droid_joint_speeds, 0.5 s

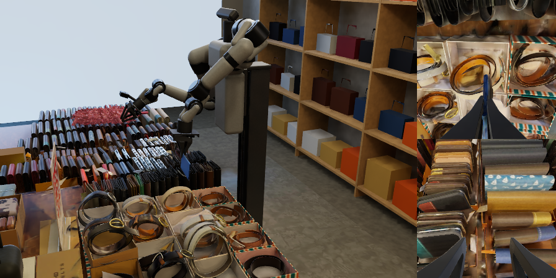R joints 24 19 16 -143 17 65 -5, 492 -279 184, 77 0 -64, 0 -100 0, 44. L joints -91 75 -114 -103 8 14 -39, 352 365 221, 11 5 -99, -99 1 -11, 3. Torso joints 706. Base. Camera 724 1818 830, -29 -89 -34, -95 31 0

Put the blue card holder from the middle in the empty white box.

[0.00, 0.00, 0.00, 0.00, 0.00, 0.00, 0.00, 0.50, 0.29, 0.16, 0.13, 0.74, -0.21, -0.76, 0.14, 1.00, 0.000, 0.000, 0.000, 0.000]
